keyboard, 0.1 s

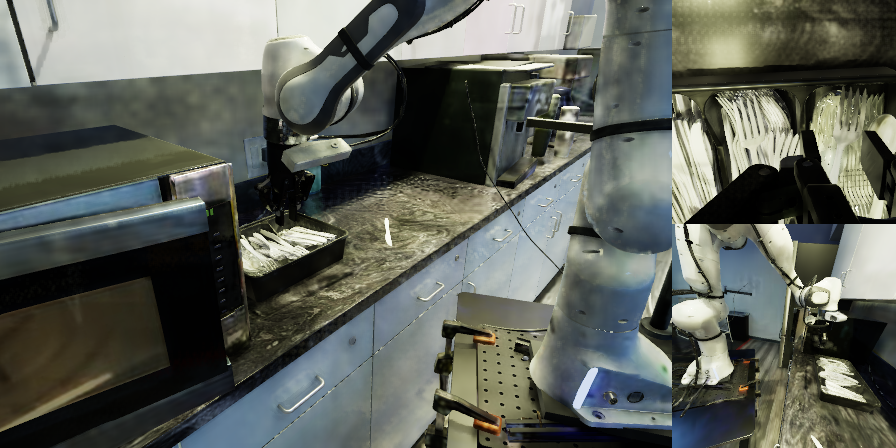R -108 333 791, -7 99 8, -73 1 -69, 29. Camera 509, 0 40 92, 100 1 0

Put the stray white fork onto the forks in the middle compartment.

> a6 f7 w6 e1 x4
